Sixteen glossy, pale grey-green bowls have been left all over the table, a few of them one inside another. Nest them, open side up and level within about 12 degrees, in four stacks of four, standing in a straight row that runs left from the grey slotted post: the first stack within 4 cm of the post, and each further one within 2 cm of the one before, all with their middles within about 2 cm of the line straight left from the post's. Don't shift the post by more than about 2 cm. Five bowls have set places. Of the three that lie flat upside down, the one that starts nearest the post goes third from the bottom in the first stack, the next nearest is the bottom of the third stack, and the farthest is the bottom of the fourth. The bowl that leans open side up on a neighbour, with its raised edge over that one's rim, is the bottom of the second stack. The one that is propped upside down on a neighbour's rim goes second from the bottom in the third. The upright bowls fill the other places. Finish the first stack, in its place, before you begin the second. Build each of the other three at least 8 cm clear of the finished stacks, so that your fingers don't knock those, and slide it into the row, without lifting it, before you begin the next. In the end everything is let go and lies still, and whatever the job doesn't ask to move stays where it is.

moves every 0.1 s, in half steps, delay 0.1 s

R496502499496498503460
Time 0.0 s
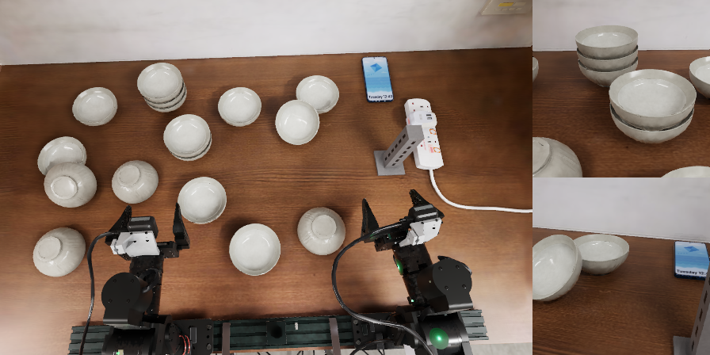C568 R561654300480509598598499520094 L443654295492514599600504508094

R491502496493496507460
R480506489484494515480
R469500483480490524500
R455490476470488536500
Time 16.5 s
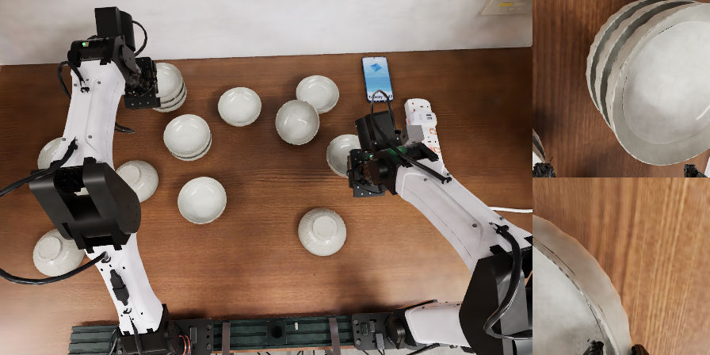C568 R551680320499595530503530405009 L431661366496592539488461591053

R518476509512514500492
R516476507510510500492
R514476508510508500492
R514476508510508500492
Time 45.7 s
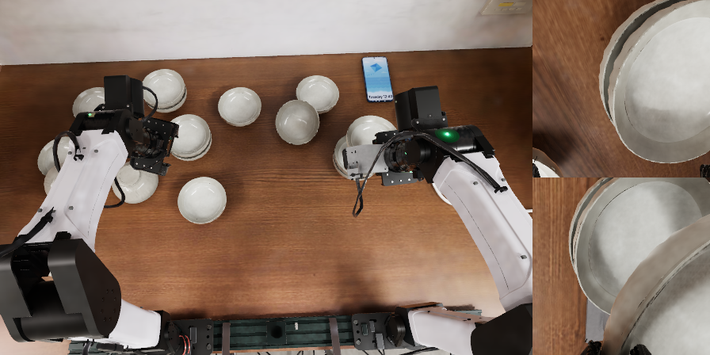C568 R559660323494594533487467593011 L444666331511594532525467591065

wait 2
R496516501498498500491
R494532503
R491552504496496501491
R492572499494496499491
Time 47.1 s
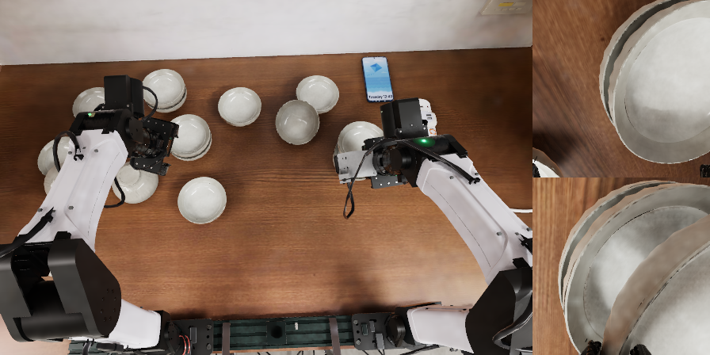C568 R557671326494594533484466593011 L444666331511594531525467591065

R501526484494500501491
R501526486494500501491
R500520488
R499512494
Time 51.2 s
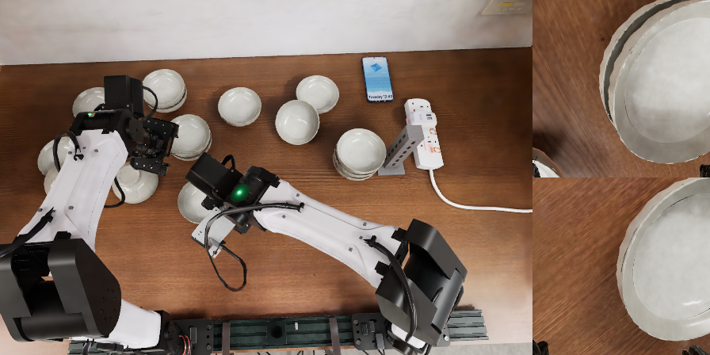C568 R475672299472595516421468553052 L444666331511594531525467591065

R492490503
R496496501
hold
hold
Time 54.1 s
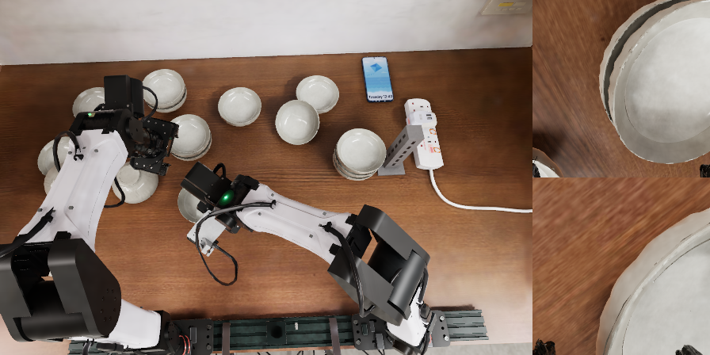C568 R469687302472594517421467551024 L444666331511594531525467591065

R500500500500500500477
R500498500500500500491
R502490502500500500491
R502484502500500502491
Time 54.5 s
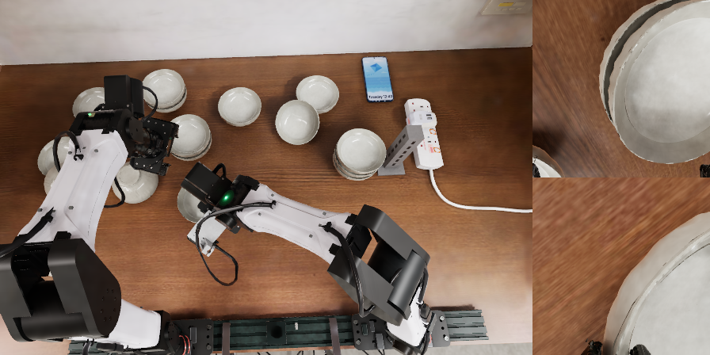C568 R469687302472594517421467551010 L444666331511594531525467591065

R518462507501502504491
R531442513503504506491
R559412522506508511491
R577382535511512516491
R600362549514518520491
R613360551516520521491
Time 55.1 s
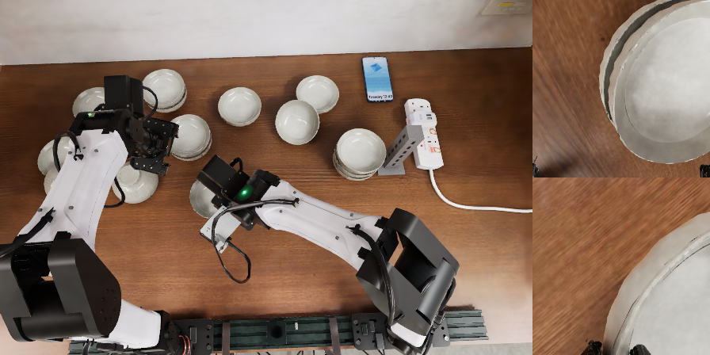C568 R482677305471593521425465556010 L444666331511594531525467591065

R629378548513524518491
R633394541511528514491
R639408538506532511491
R641414535506536509491
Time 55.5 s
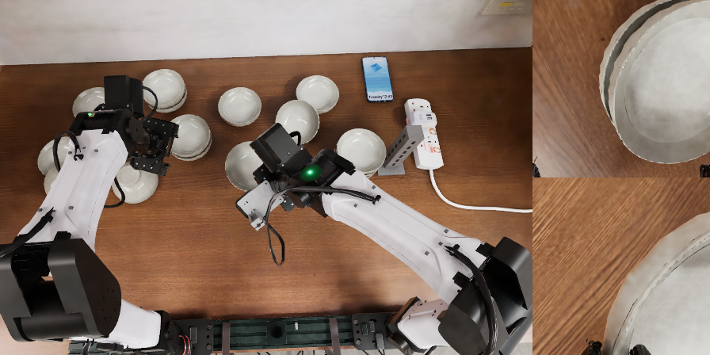C568 R505662314472591531438458567010 L444666331511594531525467591065

R645422535503540508491
R646432534501544504491
R646448532496548503491
R643454535496550503491
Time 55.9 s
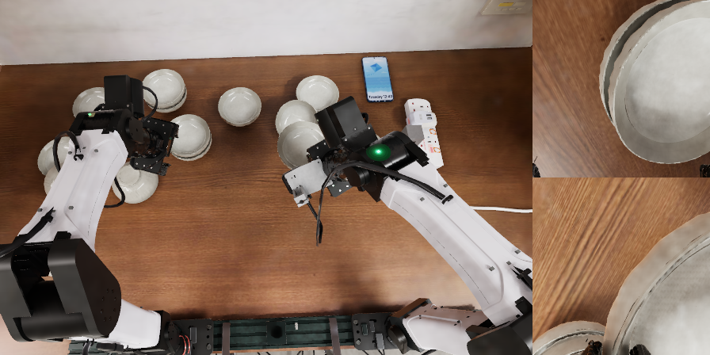C568 R532657319484593532457464583010 L444666331511594531525467591065

R624456536501548504491
R608458535503544504491
R580470526503536504491
R561480521503528504491
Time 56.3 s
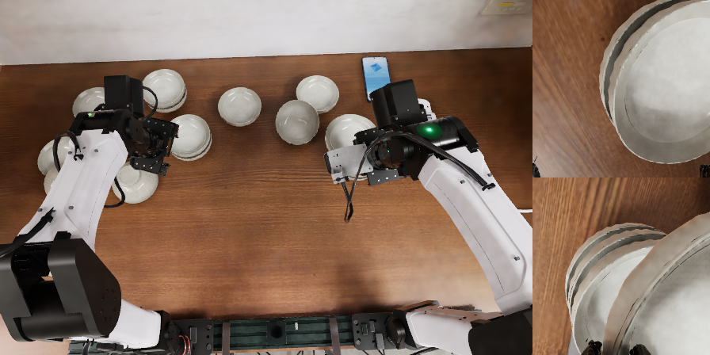C568 R552656323492595531478468592010 L444666331511594531525467591065

R533482514505518503491
R516478511505510503491
R508476509507506503491
R506476509507506503491
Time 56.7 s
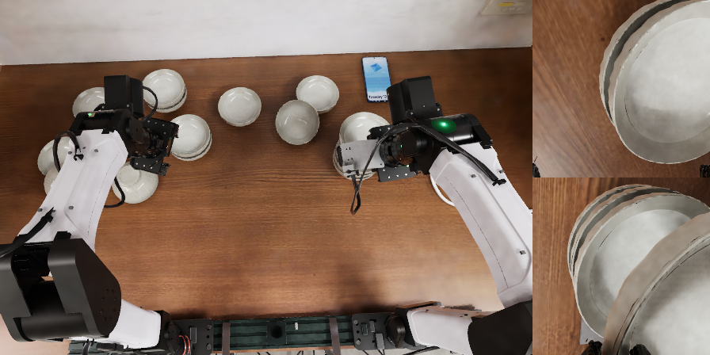C568 R556657323494595530483469594010 L444666331511594531525467591065

R506476509507506503491
R506476509507506503491
R504476509506504501491
R503478506
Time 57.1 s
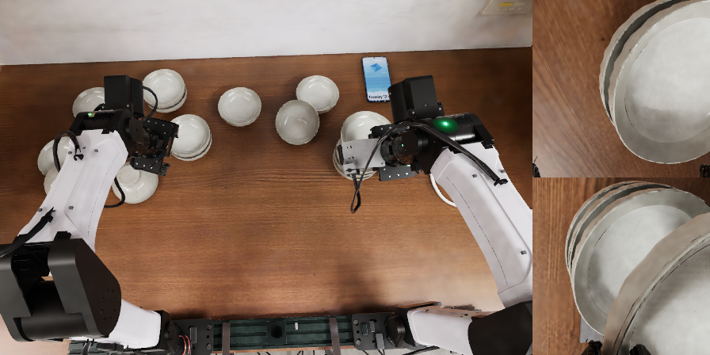C568 R556655324494595531485468594010 L444666331511594531525467591065

R501486504
R502492500
R502492500
R502494500
R500494500
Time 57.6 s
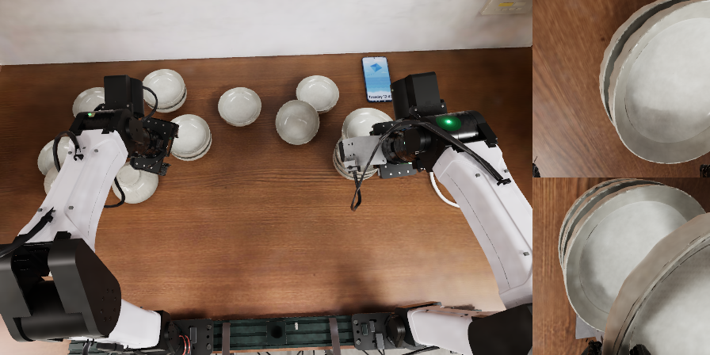C568 R557654325494595532486467593010 L444666331511594531525467591065

R500494500
R500494500
R500496500
hold
hold
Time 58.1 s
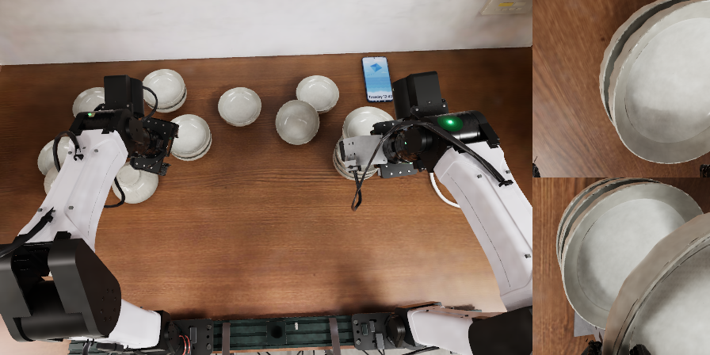C568 R557653325494594533486467593010 L444666331511594531525467591065

R500518500498498502491
R502534500
R502554498494496503491
R502574487491494504491
R499578486489494504491
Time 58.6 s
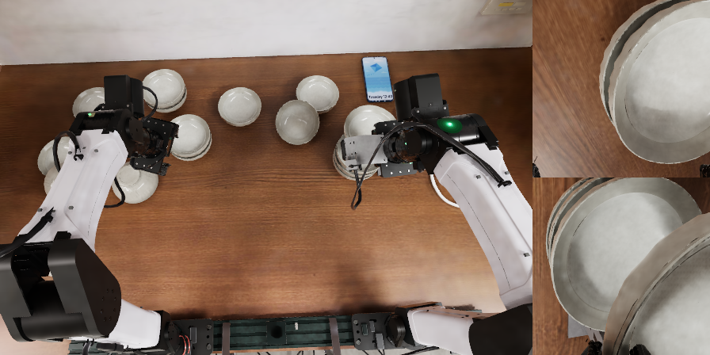C568 R558657326494594535487465593010 L444666331511594531525467591065

R495578485489492504491
R494568487489492504491
R493562485488494502491
R492552487488494502491
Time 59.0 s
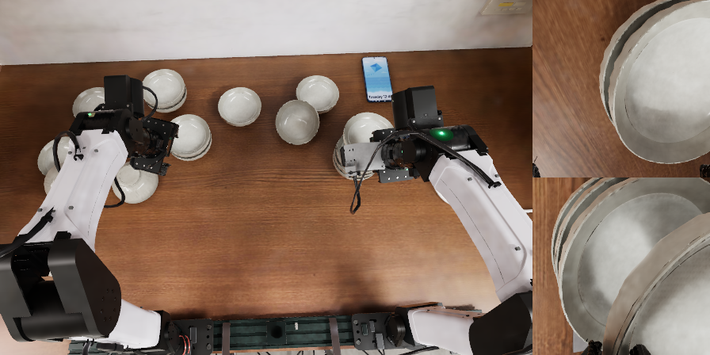C568 R559662326493593535486465593010 L444666331511594531525467591065

R492546487488494502491
R492542487488494502491
R492542487488494502491
R492542487488494502491
R492542487488494502491
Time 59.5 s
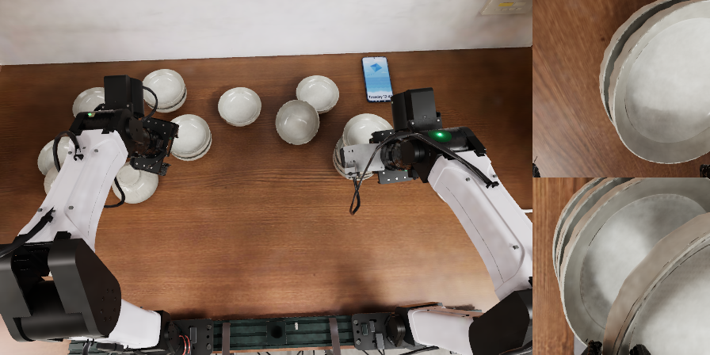C568 R558664326493594534486465593010 L444666331511594531525467591065

R494534487491496504491
R495518493
R496506499
hold
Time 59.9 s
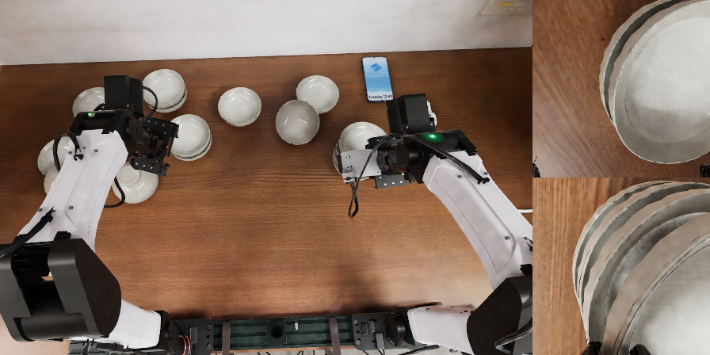C568 R558668324491595530485469594010 L444666331511594531525467591065

hold
hold
hold
R502500500500500498537
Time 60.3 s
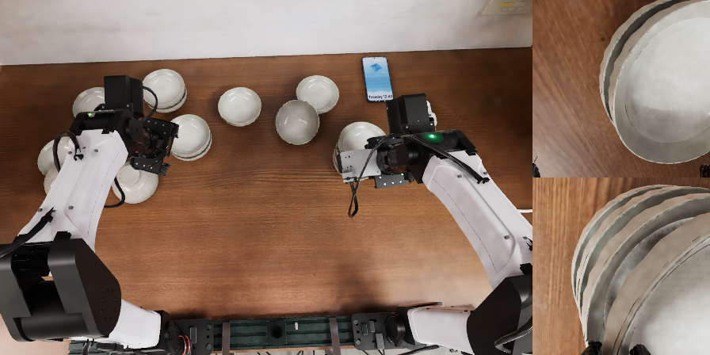C568 R557668324491595530485469594010 L444666331511594531525467591065

R502500500500500498537
R502500500500500498524
hold
R502496500
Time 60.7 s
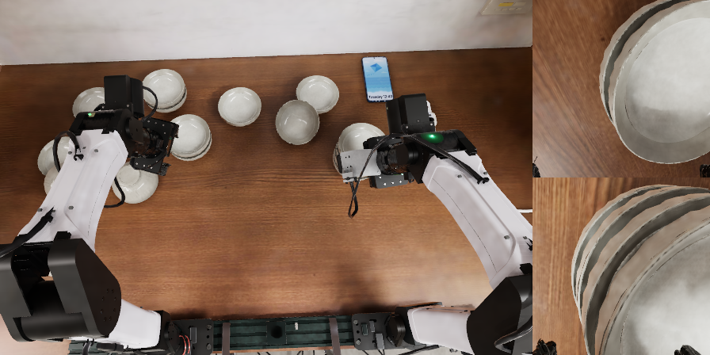C568 R557668324491595530485469594046 L444666331511594531525467591065

R502494500
R502484498
R502476498
R502458498
R498442502506500499500
R482432503513494496500
R467428500519488491500
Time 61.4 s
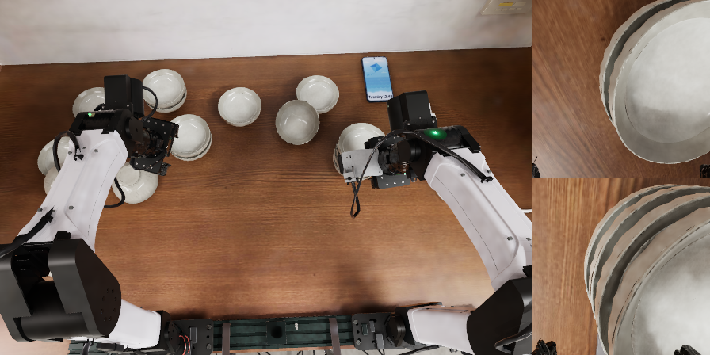C568 R557665323491596527484472595046 L444666331511594531525467591065

R439440499527478483500
R419452502534472476500
R405486513543470468500
R404522519546472461500
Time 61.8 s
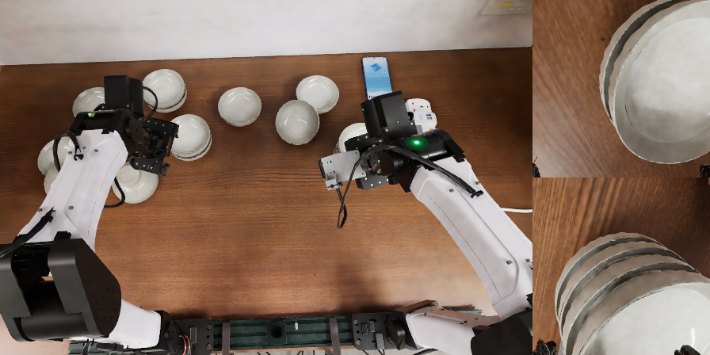C568 R541659324492590542464458584046 L444666331511594531525467591065

R421554535545480455500
R436572552544488453500
R466578557540496454500
R483570554537500457500
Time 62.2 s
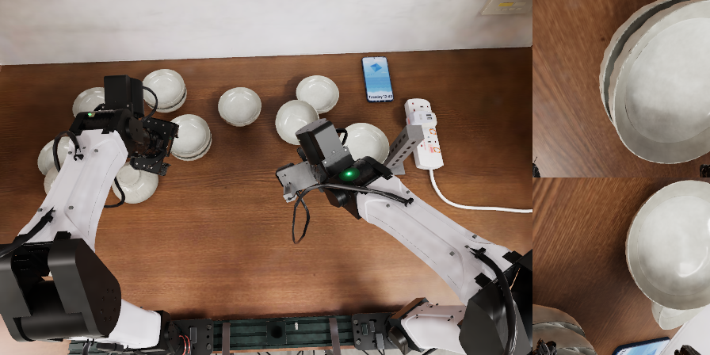C568 R524670332498577564447445564046 L444666331511594531525467591065

R500546543528504464500
R506532533521504470500
R511514516513504479500
R509504504507502484500
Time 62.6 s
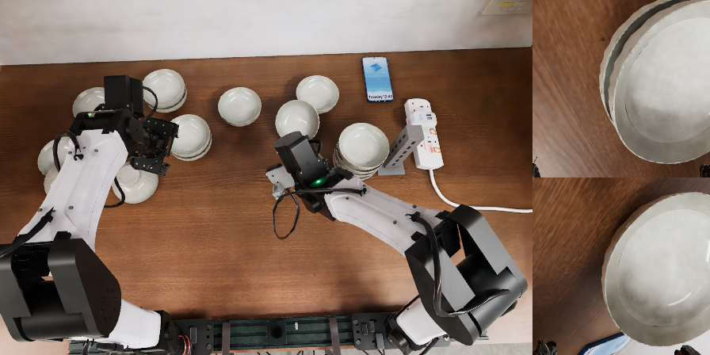C568 R522677339507568573441444557046 L444666331511594531525467591065

R508500497504502489500
R504498497504502491500
R503500495503502493500
R503500495503502493500
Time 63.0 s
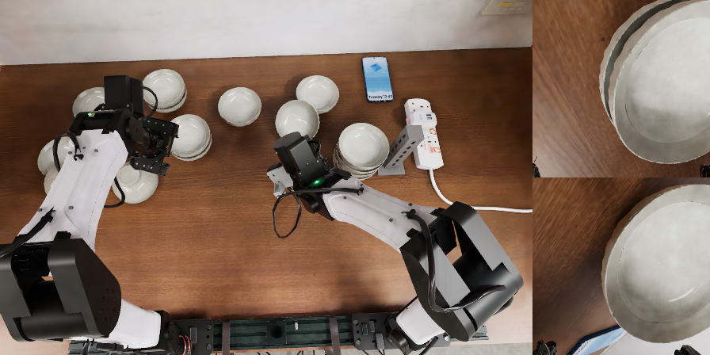C568 R523676340509566574439445557046 L444666331511594531525467591065

R504502497
hold
hold
hold
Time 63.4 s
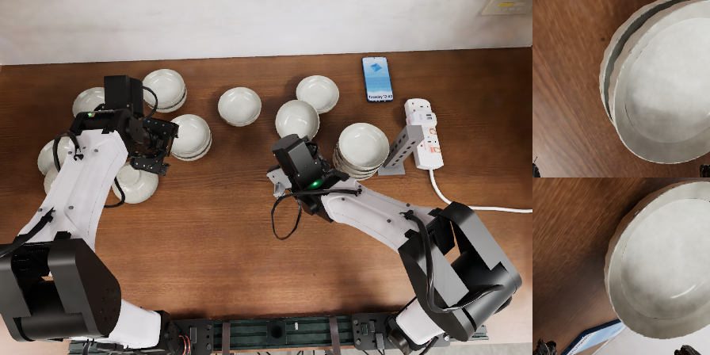C568 R523676339511566575438445557046 L444666331511594531525467591065

hold
hold
R500510512500500502500
R503520526501498504500
R507530537
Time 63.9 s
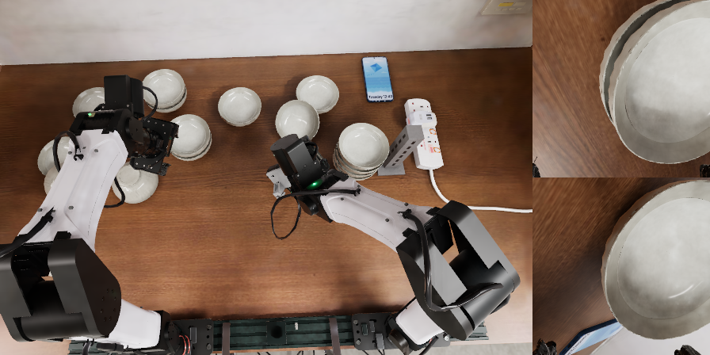C568 R522677341510564576438444555046 L444666331511594531525467591065

R510534543497498505500
R509532549497496507500
R502522557500496510500
R496514556500494510500
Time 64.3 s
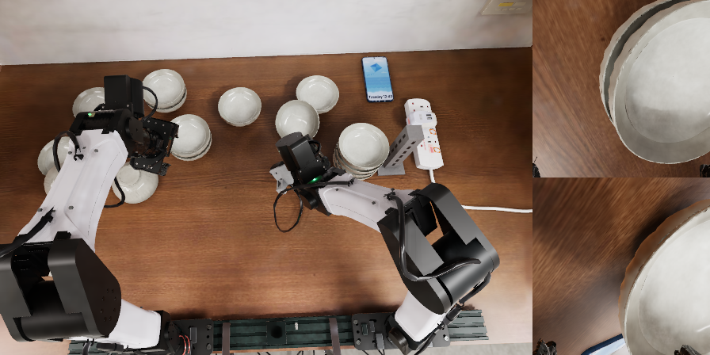C568 R525686346511566575439445557046 L444666331511594531525467591065

R493510552502494510500
R491504542501494508500
R490498534501496508500
R491490528503496508500
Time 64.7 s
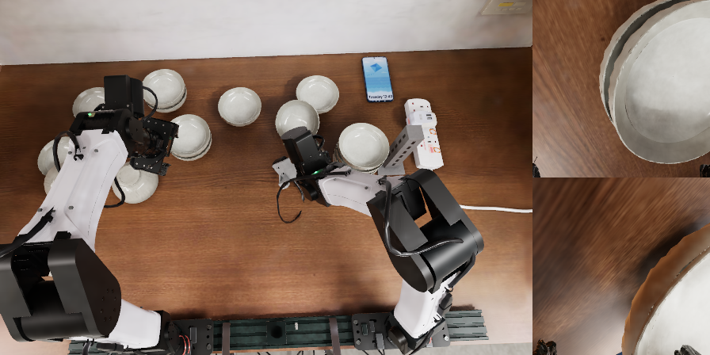C568 R526690350509567574438446557046 L444666331511594531525467591065

R491482526503498508500
R492482522503498508500
R492482522503498508500
R493486519501498506500
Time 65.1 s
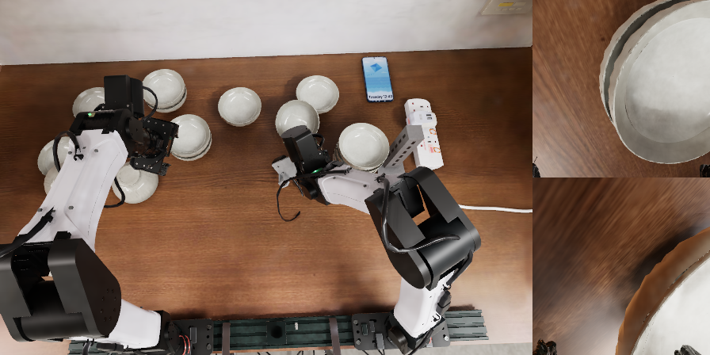C568 R526690351509566575438445556046 L444666331511594531525467591065

R493486519501498506500
R495488515
R497496507
hold
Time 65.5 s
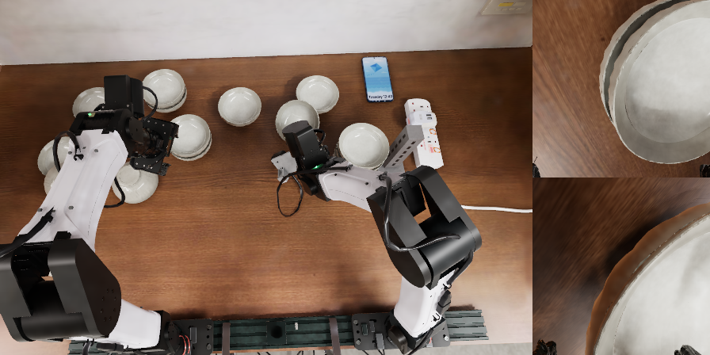C568 R525688354506565575440442555046 L444666331511594531525467591065

hold
hold
hold
R502500500500502500460
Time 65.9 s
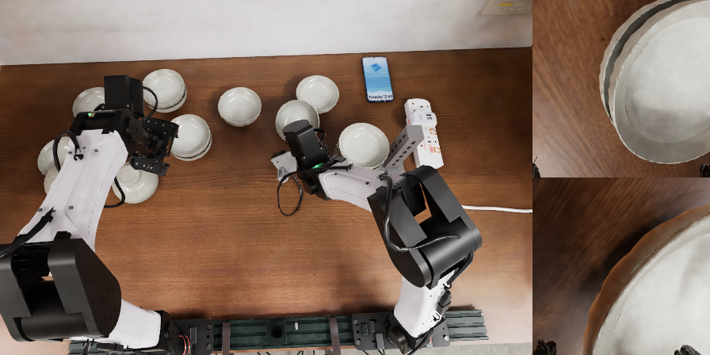C568 R525688354506566575439443555046 L444666331511594531525467591065

R500500500500502500460
R500500500502502500478
R500494502504502501490
R500494502502502502491
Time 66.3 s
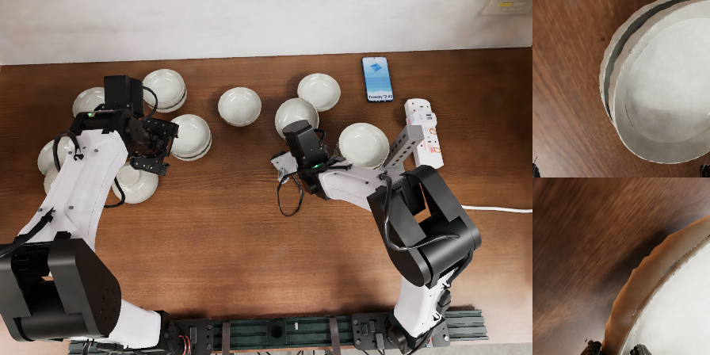C568 R525689353506567574439443555011 L444666331511594531525467591065

R500496502502502502491
R500492502
R500490500
R500482502
R500474502
R500460502
R500448502
R500434498
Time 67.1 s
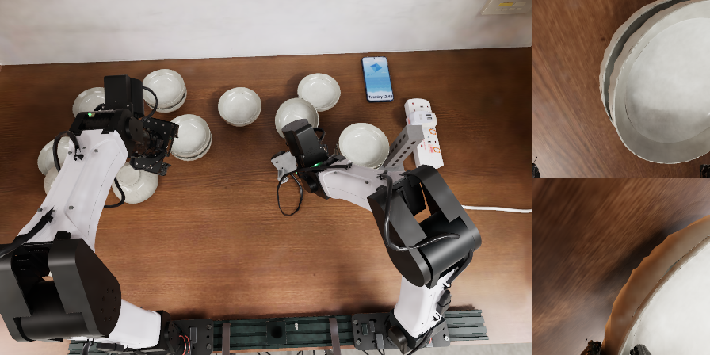C568 R525688353507568573438445557011 L444666331511594531525467591065

R498420498505500505491
R487410482500496510491
R477406465497492517491
R464418433484488525491
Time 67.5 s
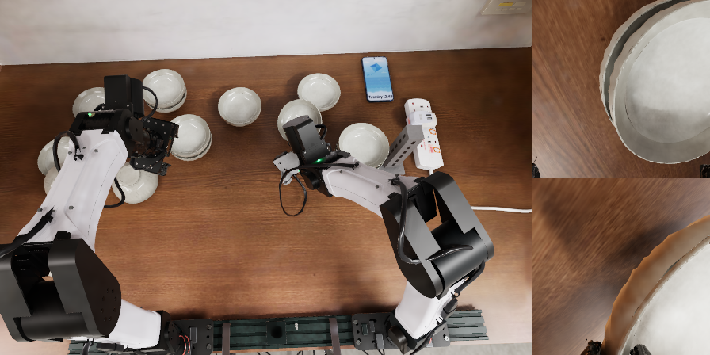C568 R527683349508573568437450560011 L444666331511594531525467591065

R450434405473484531491
R434456374460482538491
R427470357453482541491
R432482360450486540491
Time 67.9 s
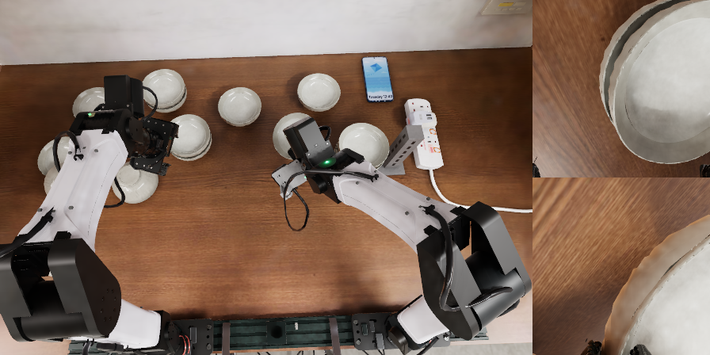C568 R521677331496586550437458566010 L444666331511594531525467591065

R438488369452492537491
R449492396461496530491
R458488416470498526491
R470484447483498519491
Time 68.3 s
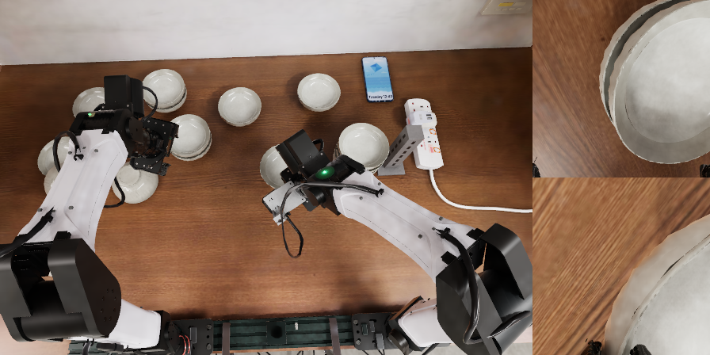C568 R515679314485594529440468573010 L444666331511594531525467591065

R480482467491500516491
R487484476494498511491
R492484479496498509491
R492484479497498507491
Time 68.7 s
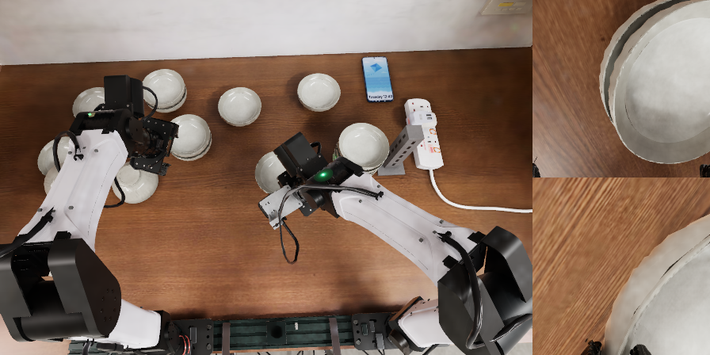C568 R513678312482595527441468574010 L444666331511594531525467591065

R492484481497498507491
R493486485499498506491
R498494488
R501502492
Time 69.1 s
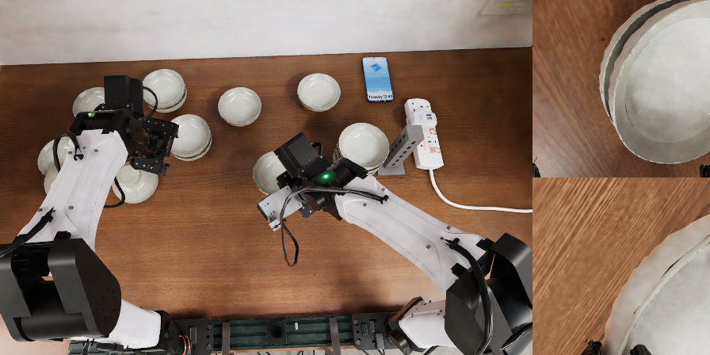C568 R512675311478594527442466574010 L444666331511594531525467591065

R503506493
R503506495
R502504498
hold
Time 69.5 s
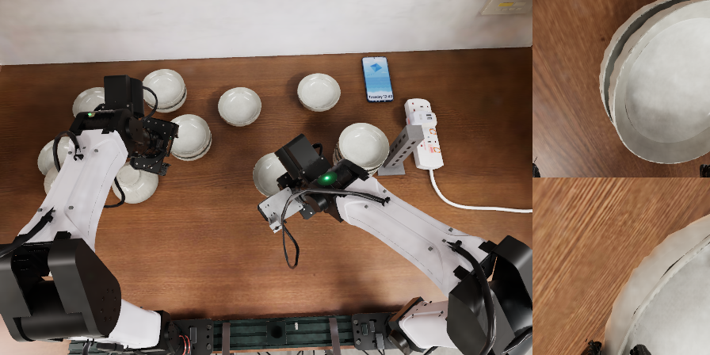C568 R512676310478594526442466574010 L444666331511594531525467591065

hold
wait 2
R502516502498498500491 L501518506500500500482
R502532500496496501491 L502536512500500500482
R500546500496494501491 L503556516500500500491
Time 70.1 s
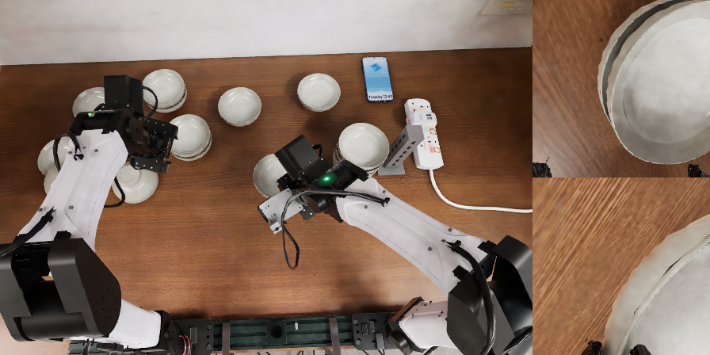C568 R513677309478594525442467574010 L444667333511594534525465590048

R499552504496492501491 L504574509
R501552504496492499491 L507578503494500499500
R502548502495494497491 L506574501494500499500
R505532505 L508558497494500499500
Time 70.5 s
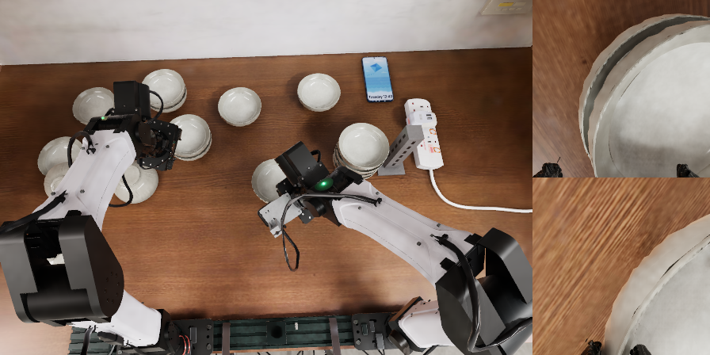C568 R512683309477594523440467573010 L444676336511593534525464590047

R503522508 L507548495494500499500
R503518508 L507532493
R503518508 L506524491
R503518508 L506518489
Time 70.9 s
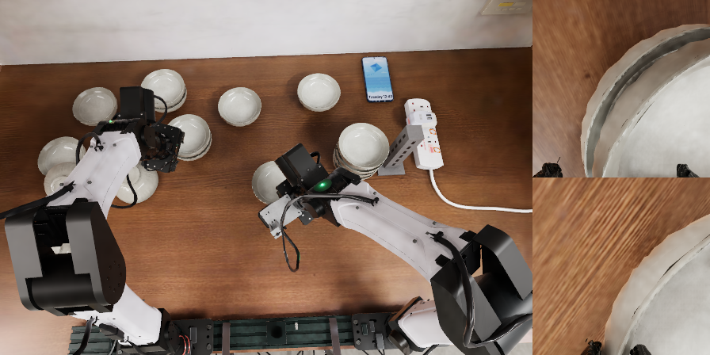C568 R512684309477594523439467572010 L444680337511594534525465590047

R503518508 L506518491
R503514506 L506518491
R502508502 L506518491
R500502502 L504516491
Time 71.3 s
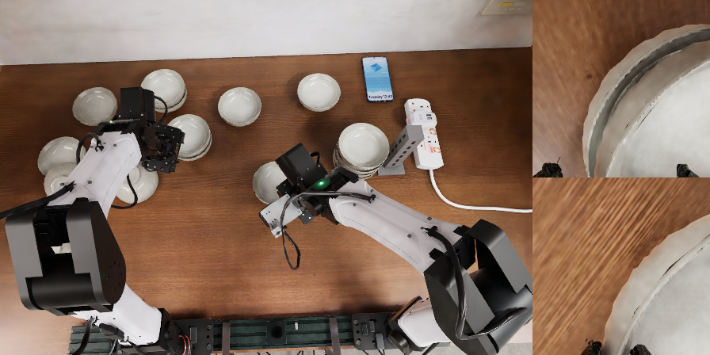C568 R512686309477595522439468572010 L444681336511594533524465591047

L503508495
L504504497
hold
hold
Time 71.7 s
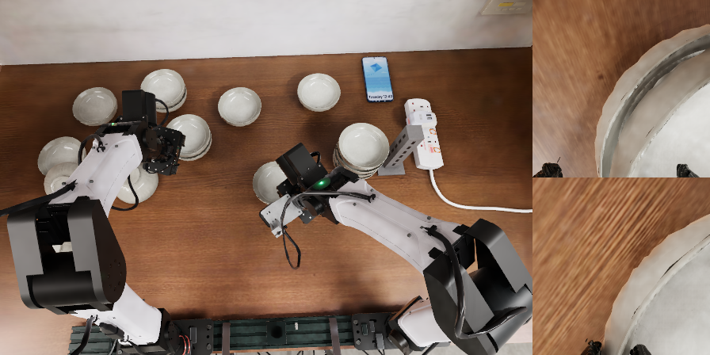C568 R512686309477595522439468572010 L444682335511594532524466591047

hold
hold
hold
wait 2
R500498500500500500540 L498498500500500500460
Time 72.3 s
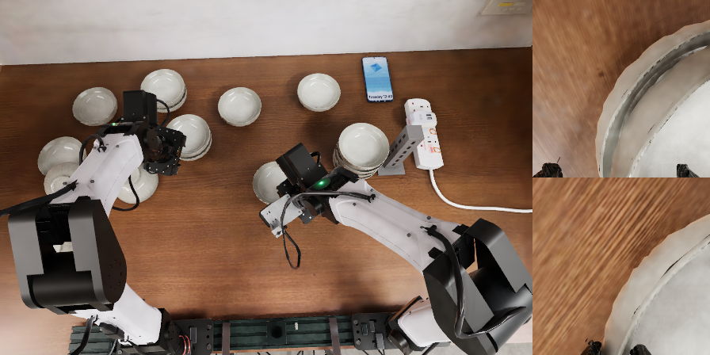C568 R512686309477595522439468572010 L445682335511594532524466591047

R500498500500500500540 L498498500500500500460
R500498500500500500528 L500498500500500500476
L500498500500500500491
R502488500 L498498500500500500491
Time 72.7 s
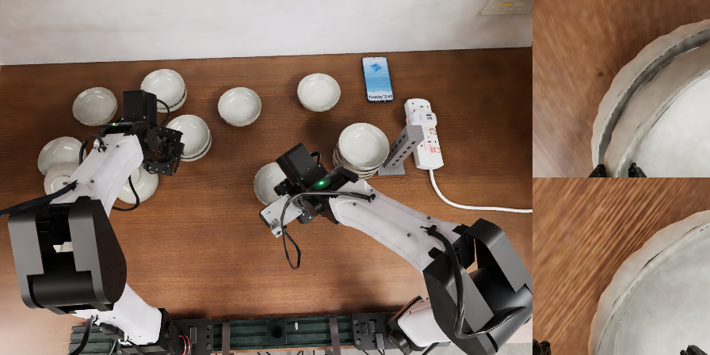C568 R512686309477595522439468572052 L445682335511594532524466591011

R504476499500502500500 L498498500500500500491
R515448505500508500500 L500494500
R521418514502514502500 L500488502
R527388548509524504500 L501472504
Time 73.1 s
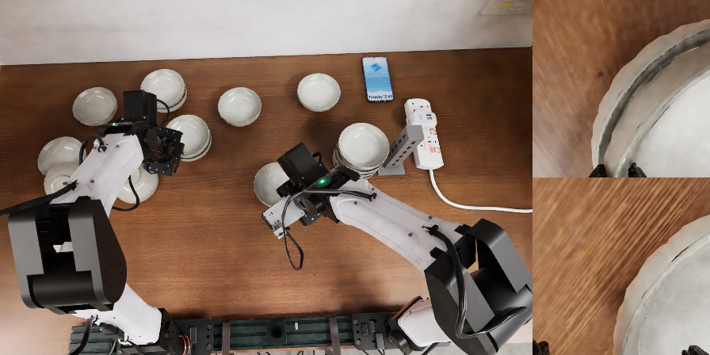C568 R516684308481597518439474575052 L445682335511594532524466591011

R532374574511534506500 L501454508
R537394605513544504500 L505426515
R541416625511550502500 L507402525510500500491
R538458643506554499500 L527380526514504501491
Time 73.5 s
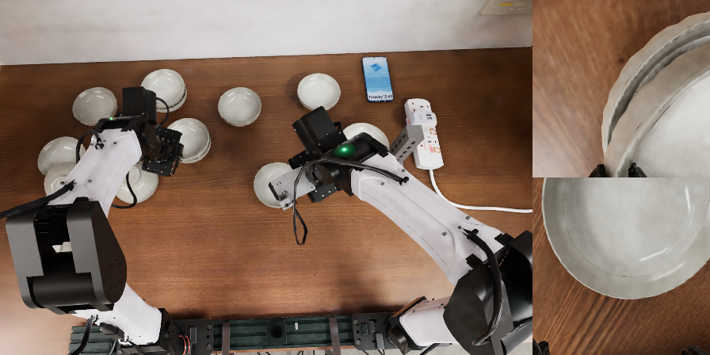C568 R521666323481595526456468584052 L445678333512596525524473593011

R538492652503556495500 L543368515516508501491
R538510652503556493500 L576370492516512501491
R537514650503554493500 L598374478518516499491
R538514633505550495500 L622402456518518499491
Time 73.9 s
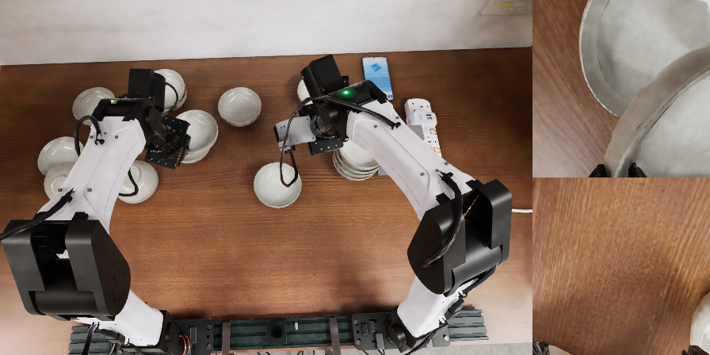C568 R526668348490595529479469593052 L456665330513597523532474591011

R538514619505546495500 L636426441518518497491
R532510586503536495500 L639466424512518498491
R526508566506528497500 L635500417508516499491
R519502537504518497500 L613522429506512499491
